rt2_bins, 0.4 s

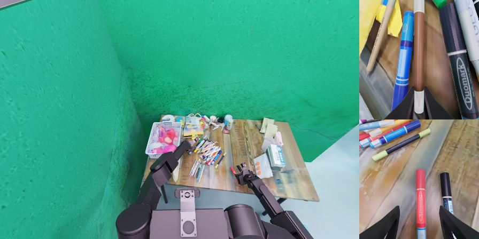R 378 -371 75, 67 21 -71, 31 -95 0, 51. L 655 -32 18, 54 -12 -83, -74 -54 -40, 12. Camera -128 11 1171, 69 1 -73, -1 -100 -3

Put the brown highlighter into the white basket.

0 128 128 128 128 128 128 123 128 123 157 128 128 127 255
